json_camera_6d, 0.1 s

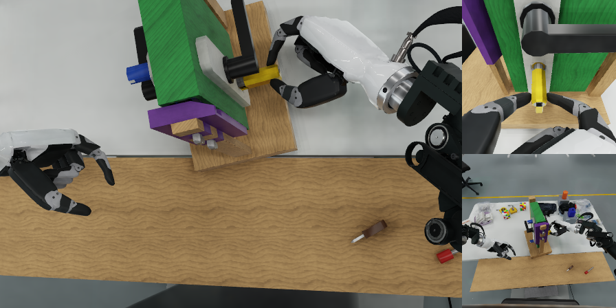R 49 -100 715, -73 24 64, -20 -97 13, 17, tips -4 117 203, -4 155 208, -13 120 143, -34 125 144, -52 130 146. L -171 49 740, 78 61 9, 39 -60 70, 50, tips 11 100 207, 12 170 214, 20 119 144, 41 125 145, 59 131 146. Camera 859, -21 -8 -97
{"right": {"position": [0.049, -0.100, 0.715], "rotation": [-0.651, 0.031, -0.759, -0.200, -0.971, 0.132], "gripper": 0.017, "thumb": [-0.004, 0.117, 0.203], "index": [-0.004, 0.155, 0.208], "middle": [-0.013, 0.120, 0.143], "ring": [-0.034, 0.125, 0.144], "little": [-0.052, 0.130, 0.146]}, "left": {"position": [-0.171, 0.049, 0.740], "rotation": [-0.483, 0.509, 0.713, 0.391, -0.603, 0.695], "gripper": 0.050, "thumb": [0.011, 0.100, 0.207], "index": [0.012, 0.170, 0.214], "middle": [0.020, 0.119, 0.144], "ring": [0.041, 0.125, 0.145], "little": [0.059, 0.131, 0.146]}}

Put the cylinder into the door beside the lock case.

{"right": {"position": [0.044, -0.099, 0.716], "rotation": [-0.647, 0.030, -0.762, -0.200, -0.971, 0.132], "gripper": 0.000, "thumb": [-0.004, 0.117, 0.203], "index": [-0.004, 0.155, 0.208], "middle": [-0.013, 0.120, 0.143], "ring": [-0.034, 0.125, 0.144], "little": [-0.052, 0.130, 0.146]}, "left": {"position": [-0.171, 0.050, 0.740], "rotation": [-0.483, 0.509, 0.713, 0.391, -0.603, 0.695], "gripper": 0.055, "thumb": [0.011, 0.100, 0.207], "index": [0.012, 0.170, 0.214], "middle": [0.020, 0.119, 0.144], "ring": [0.041, 0.125, 0.145], "little": [0.059, 0.131, 0.146]}}
